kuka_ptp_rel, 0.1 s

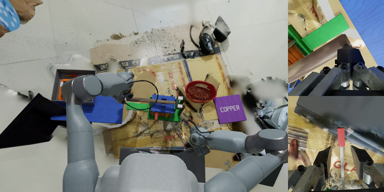R joints 2 37 -96 102 -80 32 -32, 253 -267 93, -2 -2 -100, -54 84 0, 31. L joints -30 -79 122 -68 48 -35 5, 517 143 168, 2 -1 -100, 54 84 0, 0. Camera 71 31 1518, 33 1 -95, 6 -100 1

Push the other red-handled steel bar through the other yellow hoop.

R: PTP_REL {A1 -0.16, A2 0.11, A3 -0.02, A4 -0.20, A5 -0.06, A6 -0.09, A7 0.07}
R: GRIP(32.2)
